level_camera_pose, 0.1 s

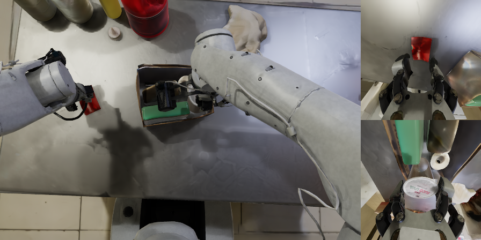R 72 720 133, -4 100 -9, -16 8 98, 82. L -280 796 139, -4 100 8, 91 0 40, 45. Camera 861, 2 100 9, 100 -2 0
R518680283496600491484508598082 L430699285496600508591500540045

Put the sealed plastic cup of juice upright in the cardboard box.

R518684283497599490484509598041 L430699285496600508591500540046
